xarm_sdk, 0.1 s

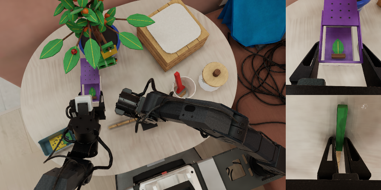R 281 9 14, 9 8 -99, -100 4 -9, 11. L 383 148 113, 86 -23 -46, -27 -96 -2, 60. Camera 165 54 910, 21 -7 -98, -34 -94 0
right.set_servo_cartesian([281.1, 8.7, 13.7, -175.1, 4.9, -91.8])
right.set_gripper_position(92)
left.set_servo_cartesian([383.2, 148.0, 112.6, -178.0, -62.8, -17.5])
left.set_gripper_position(505)

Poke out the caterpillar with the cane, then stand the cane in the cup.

right.set_servo_cartesian([280.1, 10.3, 15.6, -174.5, 4.9, -91.4])
right.set_gripper_position(0)
left.set_servo_cartesian([383.3, 147.9, 112.7, -178.0, -62.8, -17.5])
left.set_gripper_position(380)
